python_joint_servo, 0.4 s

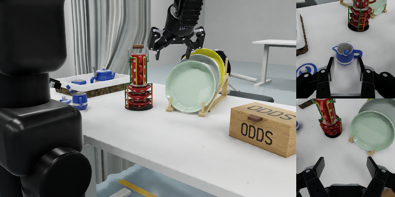R joints 72 -55 -14 107 79 -13 3, 355 -156 204, 41 50 -76, 77 -63 0, 86. L joints 19 49 -29 -98 -28 -37 -31, 208 224 98, 82 -41 -41, -45 -90 0, 44. Camera -315 -654 304, 73 64 -26, 66 -75 0
right.servo_j([1.251, -0.956, -0.238, 1.874, 1.386, -0.233, 0.050])
right.gripper.move(0.086)
left.servo_j([0.337, 0.858, -0.500, -1.704, -0.481, -0.643, -0.534])
left.gripper.move(0.044)

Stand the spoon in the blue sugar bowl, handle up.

right.gripper.move(0.087)
left.servo_j([0.302, 0.825, -0.501, -1.682, -0.503, -0.612, -0.514])
left.gripper.move(0.042)
